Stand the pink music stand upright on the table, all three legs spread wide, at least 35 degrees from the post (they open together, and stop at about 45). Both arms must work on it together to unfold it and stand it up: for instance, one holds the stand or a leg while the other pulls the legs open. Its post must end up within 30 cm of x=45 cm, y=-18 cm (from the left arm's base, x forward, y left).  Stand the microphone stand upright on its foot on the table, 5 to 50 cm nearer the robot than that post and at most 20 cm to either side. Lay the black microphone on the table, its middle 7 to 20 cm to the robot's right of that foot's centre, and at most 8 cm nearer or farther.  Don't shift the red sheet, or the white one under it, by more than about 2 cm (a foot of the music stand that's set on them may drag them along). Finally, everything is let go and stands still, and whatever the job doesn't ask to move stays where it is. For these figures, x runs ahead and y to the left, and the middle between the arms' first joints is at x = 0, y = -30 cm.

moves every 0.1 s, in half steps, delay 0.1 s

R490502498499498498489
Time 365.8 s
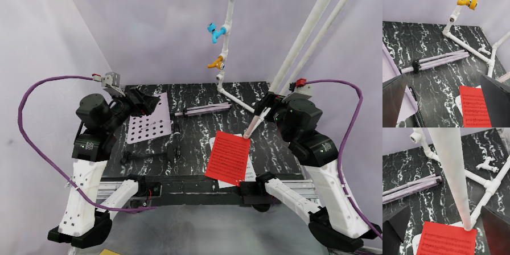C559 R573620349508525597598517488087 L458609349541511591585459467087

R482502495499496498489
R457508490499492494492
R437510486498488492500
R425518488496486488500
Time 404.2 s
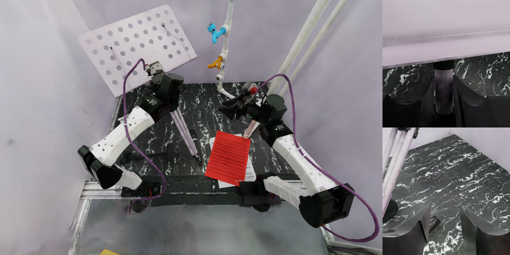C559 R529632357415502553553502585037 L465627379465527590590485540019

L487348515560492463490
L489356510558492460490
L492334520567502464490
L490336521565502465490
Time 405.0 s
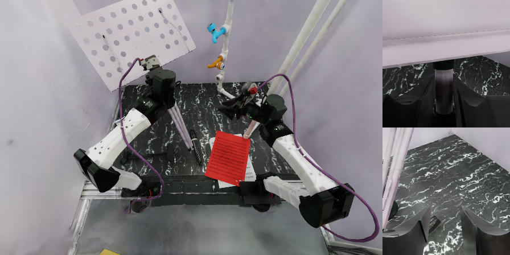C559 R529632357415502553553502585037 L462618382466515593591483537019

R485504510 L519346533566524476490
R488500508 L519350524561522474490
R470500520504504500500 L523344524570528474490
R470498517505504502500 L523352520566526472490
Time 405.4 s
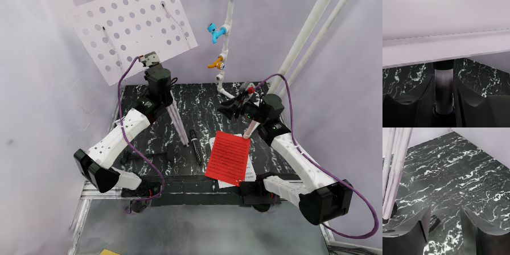C559 R528634359415503553553503585037 L462615386470509595594485531019

R474498515 L522356513564522471490
R491490509505504502500 L520356504560520468490
R497482504508504503500 L520352499559518466490
R496484502505502502500 L518354500559516462490
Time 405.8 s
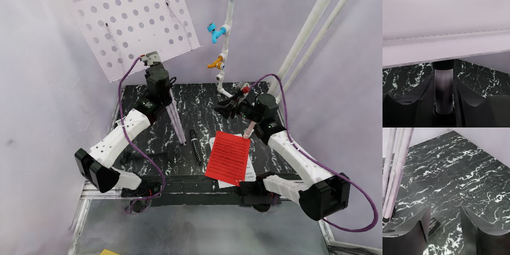C559 R525636361416504554554504584037 L462615388474506596595487527019

R496484500 L517356498557516463490
R472494516504502500500 L520346508567524469490
R472496516 L515350508565522470490
R455506531503504501500 L512358512569524477490
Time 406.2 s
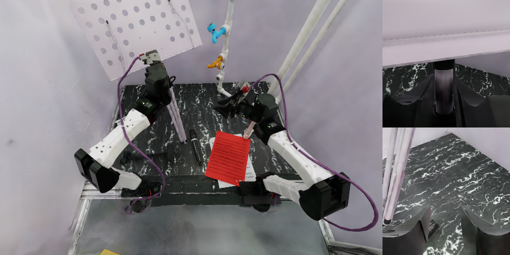C559 R522634362416502554554503584037 L464611390480500598597484520019

R449518545502508499500 L512376512569526481490
R441516552503510501500 L516390514567528487490
R435516557504510500500 L521400516567532491490
R436514561504512500500 L527400513570536492490
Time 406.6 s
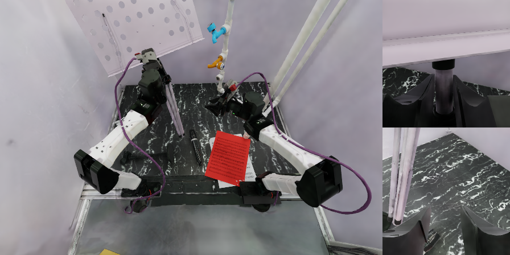C559 R512639368417505555555504583037 L463610394487491599598483512019

R438508560507512501500 L530394512572538493490
R436508561507512501500 L531390509575538494490
R436510561507512501500 L533386508578538495490
R438508560507512501500 L533388508580538494490
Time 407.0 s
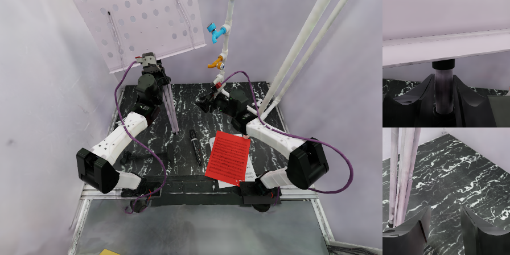C559 R503643375419505558558503581037 L464611397498483599599486500019

R435510559507512501500 L535394507578538495490
R438512555507512501500 L532400502577538497490
R443510551507510501500 L531402496575536498490
R459508538504508500500 L528398484570530497490
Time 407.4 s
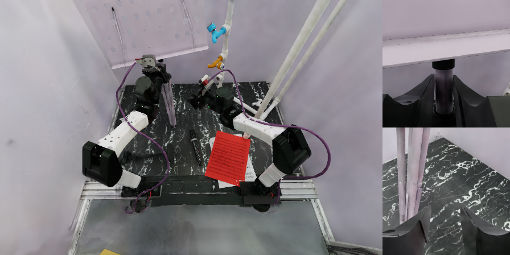C559 R492646384421504561562502579037 L465612403510472595598489486019

R468504534504508500500 L526394476569528495490
R472500529504506500500 L521390470566524494490
R470500526504506500500 L517388467567522491490
R473506522 L511392468564518490490
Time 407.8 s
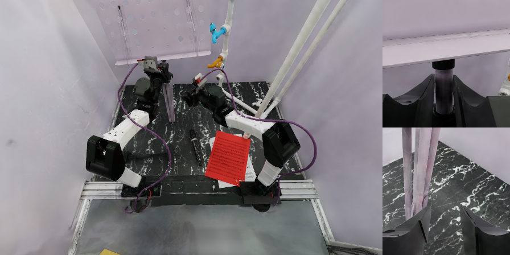C559 R486647389424503564564502576037 L468612406521465591597494475019

R479510517 L506398468560516490490
R483508515 L506402468558514491490
R485506514 L504406467555512490490
R481504512 L504408467555512490490
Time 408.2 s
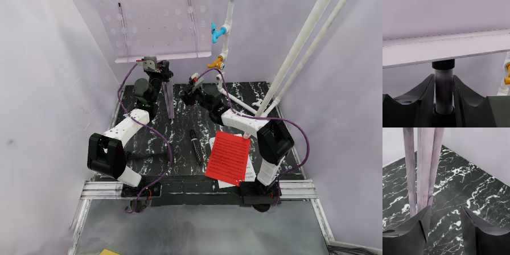C559 R483648392424503565566502576037 L469610406525460588596496471019

R481506512504502498500 L504410467554512491490
R484506508 L502410468553510489490
R489504505 L501410466550510488490
R493502504 L500410464550508488490
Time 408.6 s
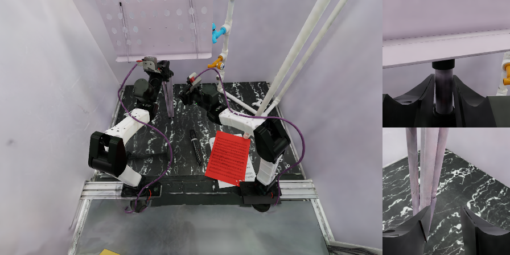C559 R481649393425504566566502575037 L469611407528459587595497469019

R496498504 L499410462550508488490
R495500503 L499408462549506487490
R495502503 L497410463547506488490
R496504502 L494410461545504487490
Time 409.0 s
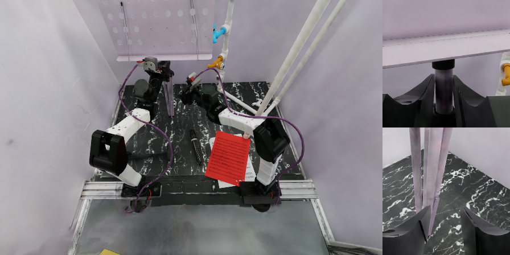C559 R481649393425503566566501575037 L470611407530457585594499466019

R498504501 L491408460542502486490
L488408459540500487490
L485412461538500486490
L487422464534498488490
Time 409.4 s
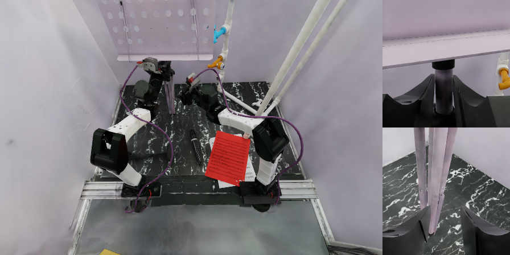C559 R481649393425503566566500575037 L471608407531452582594499465019

L487432469529498490490
L489444474525498492490
L489452479521498494490
L490456480519498493490
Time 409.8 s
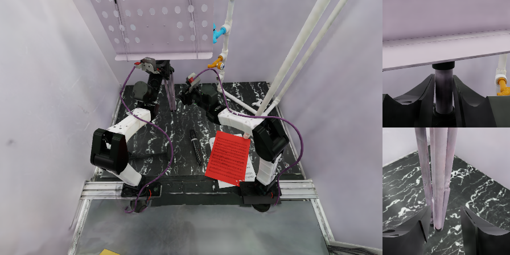C559 R481649393425503566566500575037 L470605405530447579593499464019

L492458479517498494490
L493460481518498496490
L493460481518500496490
L493460481518498496490
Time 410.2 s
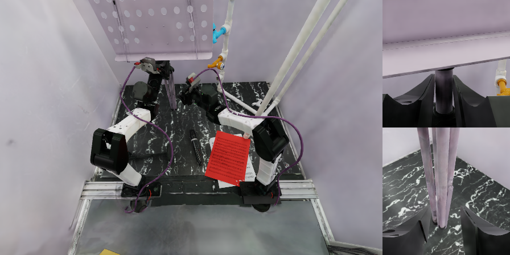C559 R481649393425503566566500575037 L470604405530446579593499464019

L493460481518500496490
L493462481518500496490
L493462481515500495490
L493466481515500495490
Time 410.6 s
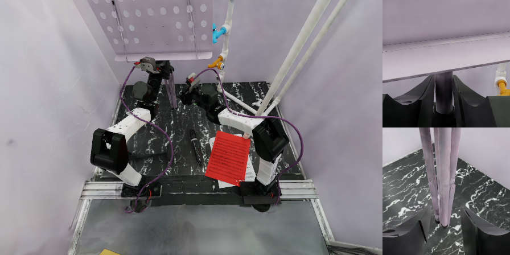C559 R481649393425503566566500575037 L470603405529446579593499464019

L494468483515500495490
L494470483513500496490
L494470483513500496490
L494470483513500496490
L494470483513500496490
L494470483513500496490
L496470482513500496490
L496470482513500496490
L496470482513500496490
L496470482513500496490
L496470482513500496490
R490500507 L496470484513500496490
R481502516501498502500 L496470484513500496490
R470504526 L496470484513500496490
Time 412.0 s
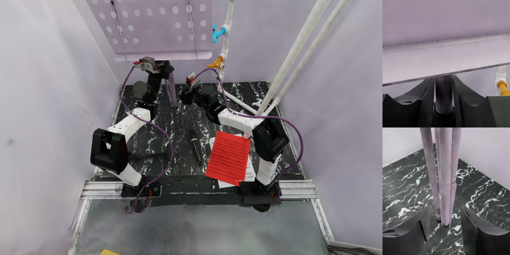C559 R480648394425502566566500575037 L470603405529445578594499465019

R465516529498496501500 L496470484513500496490
R466524526 L495472485513500496490
R470522520496496500500 L495472485513500496490
R476518514496494500500 L494470483513500496490
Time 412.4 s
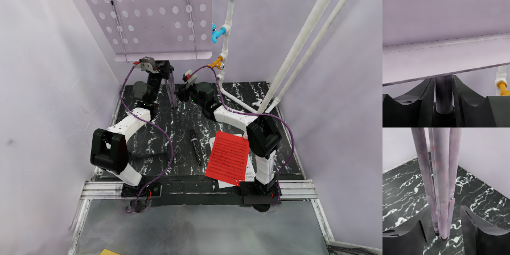C559 R476648399425500566566500575037 L470603405529445579594499465019

R481516507496496500500 L496472484513500496490
R483516506495496498500 L496472484513500496490
R483520506495496498500 L495472485513500496490
R482520509495496498500 L495472485514500497490
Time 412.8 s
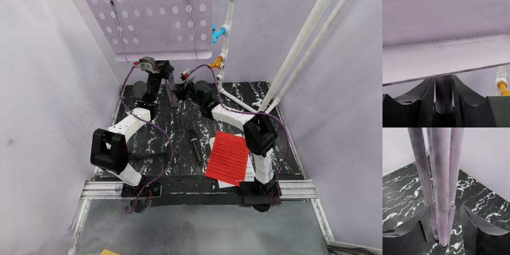C559 R473647401424498565565499576037 L470603405529445579594499465019

R480526510492496497500 L495472485514500497490
R485528505492496497500 L496472484514500497490
R489526501492498497500 L496472484514500497490
R495526498492498497500 L496472484514500497490
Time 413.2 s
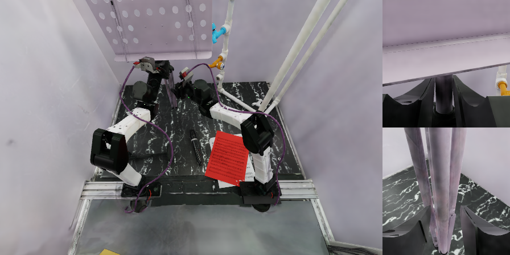C559 R471648403423498564564499577037 L470603405529445579594499465019

R495524498492498497500 L496472484514500497490
R495524498492498497500 L496472484514500497490
R495524498492498497500 L496472484514500497490
R496522497492500497500 L496472484513500496490
R496516497495500498500 L496472484513500496490
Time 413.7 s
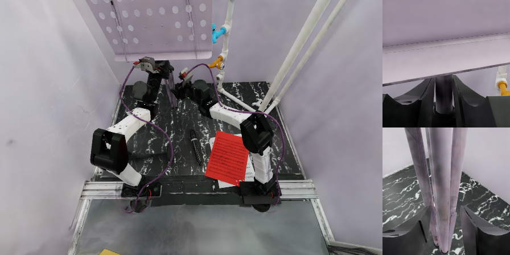C559 R471650403423499564564500577037 L470603405529445579594499465019

R497508499 L496472484513500496490
L495472485513500496490
L495472485513500496490
L495472485513500496490
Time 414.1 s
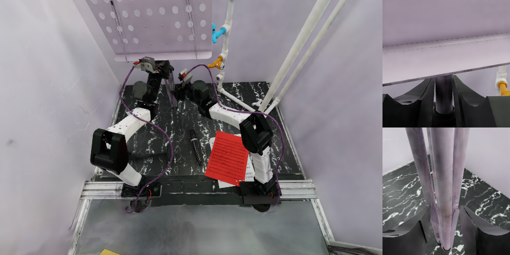C559 R471651402423501564564501577037 L470603405529445579594499465019

L495472485513500496490
L495472485513500496490
L495472485513500496490
L496472484513500496490
L495472485514500497490
L495472485514500497490
R500498500500500500463 L495472485513500496490
R500498500500500500463 L496472484513500496490
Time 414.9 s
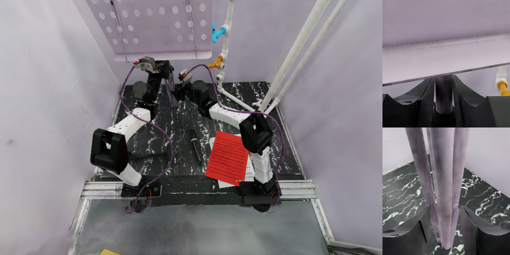C559 R471651402423501564564501577030 L470603405529445579594499465019

R500498500500500500477 L496472484513500496490
R503498501500500500488 L495472485513500496490
R503498501500500500488 L495472485513500496490
R502498499500500500488 L495472485513500496490
L496472484513500496490
L496472484513500496490
L495472485513500496490
L495472485513500496490
R507502496498500496490 L495472485513500496490
R513504494496500491490 L496472484513500496490
R526512485488500481490 L495472485513500496490
R539520476482500473490 L495472485513500496490
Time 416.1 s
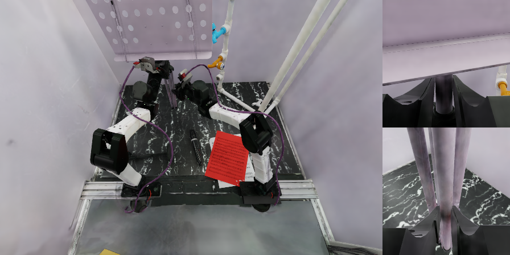C559 R470651402422501563563501578013 L470603405529445579594499465019

R553532467477500462490 L495472485514500497490
R562542463474500457490 L494470483517498498490
R564556459471500452490 L494470483518496500490
R565568456469498451490 L490468485518496500490
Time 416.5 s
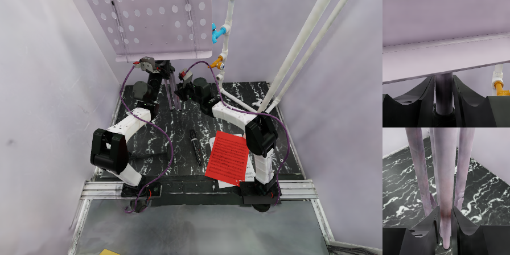C559 R476652398425517563564499577013 L471603405530446579593497463019

R565584456469498446490 L487468487518494500490
R569598455468496444490 L486468485517494498490
R567610455468496444490 L484468486516494496490
R566614458470496448490 L482468487515494495490
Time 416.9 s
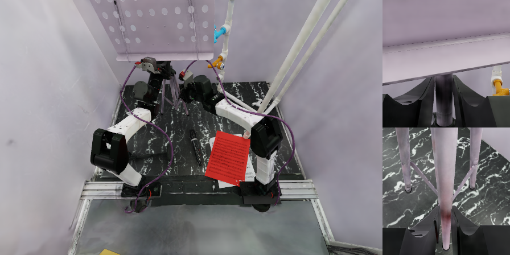C559 R481657395429535561564498577013 L472604404532446578593500463019

R560606463474496453490 L482468487514496493490
R556598468477496458490 L484468486514498488490
R548586471482496464490 L488466484514500488490
R543574479485498470490 L489466483514500488490
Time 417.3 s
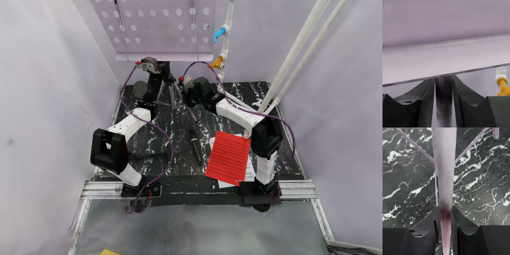C559 R485665391434549557563496578013 L471604405531446578593502464019

R536566482487498473490 L491466482514500488490
R533564486488498477490 L491466482515500490490
R527558487490498480490 L493466481516500492490
R523556488489498483490 L496466482517502494490
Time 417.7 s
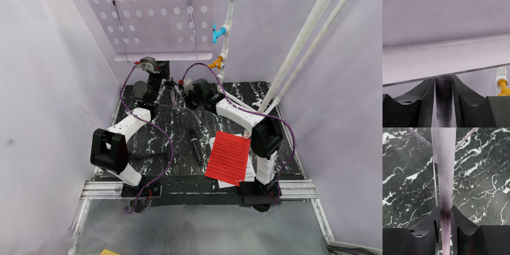C559 R489670390438556555563493578013 L470604405529446579594499465019

R523558488489498483490 L497466481515502495490
R521560489489498483490 L499466480516502496490
R520554490490498485490 L501466479516502496490
R518548491491498487490 L501466479516502496490
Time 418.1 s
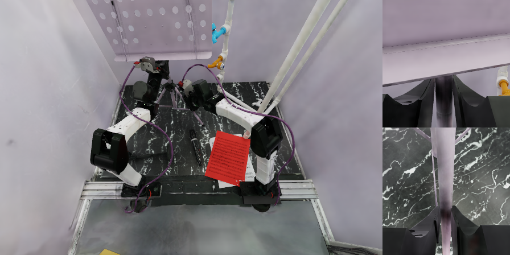C559 R490672389440559554562493578013 L470604405528446579594499466019

R516540492493498490490 L501466479516502496490
R514536493494498492490 L501466479516502496490
R513532496494498492490 L501468479516502496490
R513532494495498494490 L499468480516502496490
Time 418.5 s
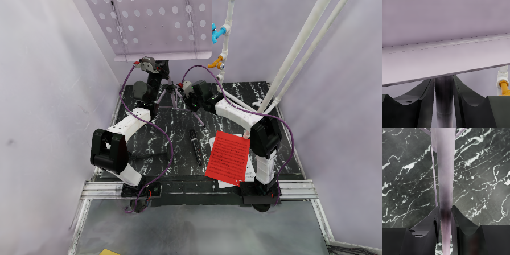C559 R490673389441561553562492578013 L470604405528446579594499466019

R511530495495498494490 L500468482516502496490
R509526496496498496490 L500470482516502496490
R504518496 L500470482516502496490
R501508497 L500470482516502496490
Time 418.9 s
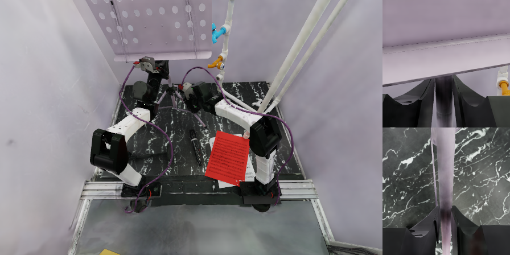C559 R491676388442563552561492579013 L470603405528446579594499466019

R501508497 L500470482516502496490
R503508496 L500470482516502496490
R503508496 L498470483516502496490
R503508496 L498470483516502496490
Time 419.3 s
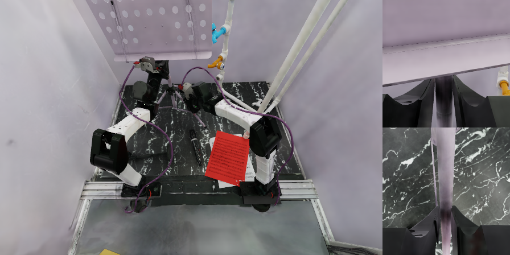C559 R491676388441562552561492579013 L470603405528446579594499466019

R503508496 L498470483515502495490
R504506496 L498468483515502495490
R503506496 L498470483515502495490
R503506496 L496468482515502495490
R503506496 L496468482515502495490
R503506496 L496468482517502494490
R503508496 L496474484515502495490
R503510496 L497482486515502495490
R503516496 L499496489513502496490
R503522496 L499512494512502496490
R503528496 L500526496510502497490
R504530500 L502536499508502498490
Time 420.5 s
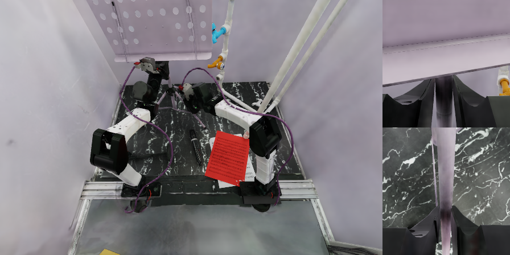C559 R491678387440563550560494580013 L469606405528447580594499466019

R504526503 L503542501508502498490
R504524507 L504546504509502500490
R502520508 L505546506507502501490
R502520508 L505550511
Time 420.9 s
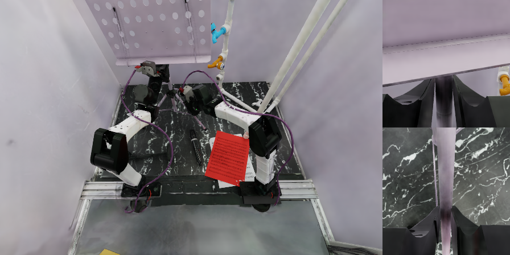C559 R491681387440563550560494580013 L469608405528447580594498466019

R500518504 L506546513
R499516503 L504546513
R499514503 L504546512501500502514
R502514504 L502546513501500502509
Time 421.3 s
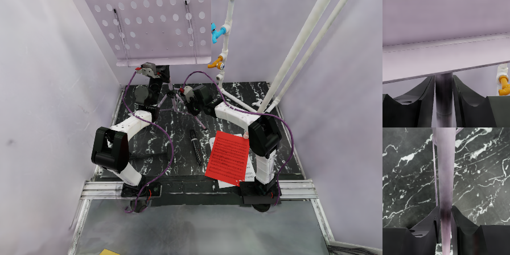C559 R491681387440562550560493580013 L470609405528445579594499465019

R502512504 L502546513499500503508
R502508504 L505584533482498509500
R504506504 L504588531481496512500
R504504504 L504590530479496512500
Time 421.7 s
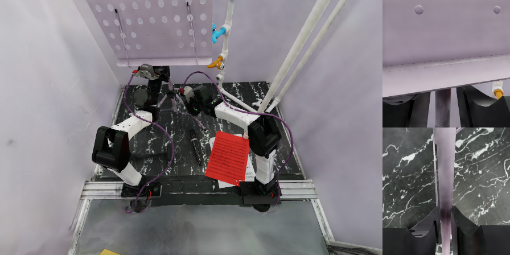C559 R491682387440563549560494580013 L469603401527435571593498463027

R504502504501504497538 L495606513477496512523
R503498505503504496538 L487624497472496512523
R501496506504504498533 L484646481465496511517
R495474512508504503500 L489654474461498511500
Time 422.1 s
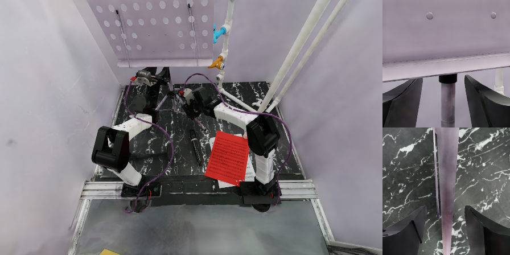C559 R493687386443567547560495580049 L466605396525431568593500464049

R489454514512502510500 L493652472458498510500
R490450512512502510500 L493650472450498503500
R492448506512500510500 L496648469444498495500
R496446504510500511500 L496636473445498492500
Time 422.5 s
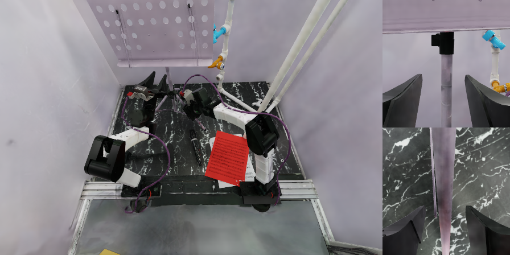C559 R494688386445568548560494579050 L462613383523433570594497466050

R512432488510500511500 L501636470439498486500
R529418472509500509500 L505648473428498482500
R526424476509500509500 L510654502428498491500
R514434488509500509500 L516654532431498501500
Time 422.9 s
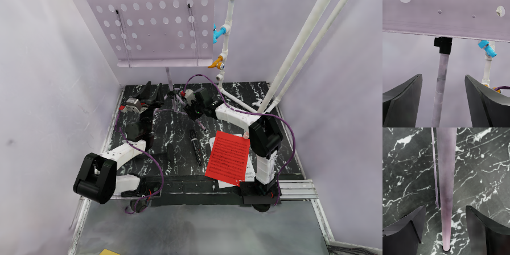C559 R496683383444567549561493579050 L459611368514431571592482464050

R504460496505498506500 L519660564434498511500
R504484498 L528672575431500519500
R504488498 L533668571434502520500
R504488498 L531662567436502520500
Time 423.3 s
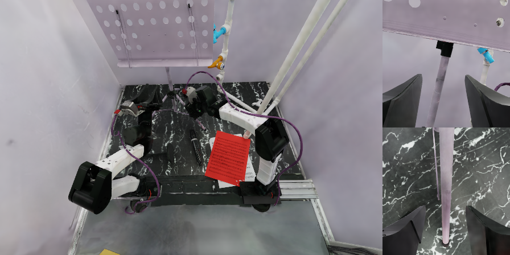C559 R496679383443565550561492579050 L458611368510432573591477466050

R504488498 L530650561443502520500
R510482493 L523624538449502514500
R529466477 L513596503453500503500
R546450462 L504578471456498493500
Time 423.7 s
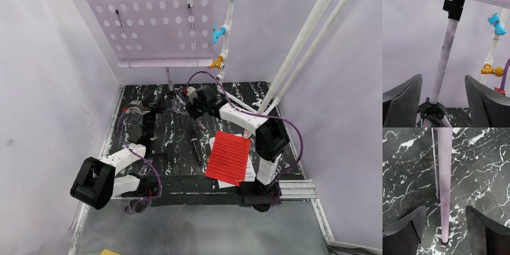C559 R497679382443565550561492579050 L460625372513446583592475469050

R556438452 L496562451457496486500
R539448463 L492552466463494489500
R541458462 L489566474460492491500
R548474456 L490582476454492494500
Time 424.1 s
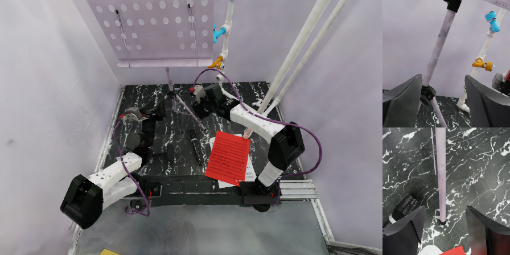C559 R505668377442562553561491578050 L460626363508452587588462471050

R561480447495498498500 L493592463449494492500
R549478460 L492576470458494496500
R547466459 L489578470457492495500
R547468459 L491594473451492495500
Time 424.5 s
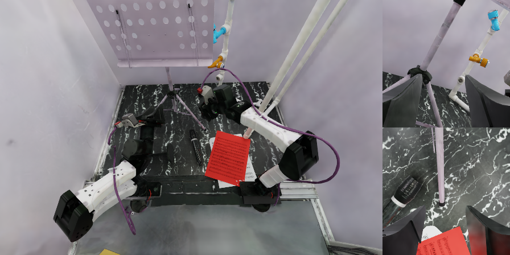C559 R514664371442562553562491578050 L458628355503459591583450475050

R551480455495496498500 L496600469448494495500
R547482459495496498500 L489606470444492490500
R536486464495496498500 L484608472442488486500
R519500475495496498500 L485616478438488484500
